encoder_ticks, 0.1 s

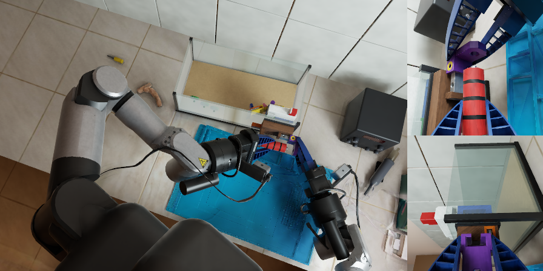R joints -44 -46 70 -66 -29 -44 27, 485 -37 96, 54 84 0, 0 0 -100, 32. L joints -64 56 -90 -125 -11 58 52, 433 23 96, 75 -45 -49, -64 -29 -71, 24. Camera 127 12 1055, 21 17 -96, 64 -77 0
1548,1523,2840,1295,1720,1545,2351,32,1314,2684,1029,623,1925,2710,2642,24

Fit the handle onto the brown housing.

1550,1527,2839,1289,1719,1548,2348,0,1314,2684,1029,623,1925,2710,2642,0
